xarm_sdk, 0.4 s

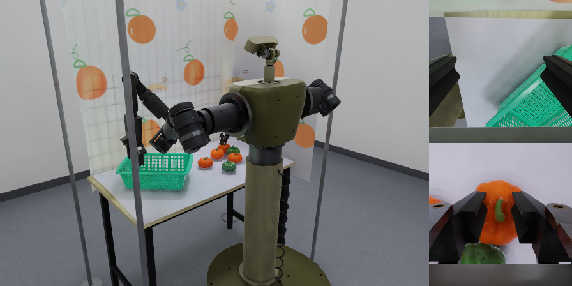R 587 -282 70, 34 11 -94, 30 -95 0, 26. L 337 430 211, 0 3 -100, 100 -1 0, 78. Camera -824 960 746, 72 -60 -34, -64 -77 0
right.set_servo_cartesian([586.7, -281.6, 69.7, -179.9, -20.7, 17.7])
right.set_gripper_position(283)
left.set_servo_cartesian([337.1, 429.7, 210.9, 179.8, -1.5, 89.3])
left.set_gripper_position(850)

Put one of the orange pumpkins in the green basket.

right.set_servo_cartesian([588.6, -281.1, 71.2, -179.9, -21.1, 17.6])
right.set_gripper_position(0)
left.set_servo_cartesian([337.3, 430.0, 210.9, 179.8, -1.5, 89.3])
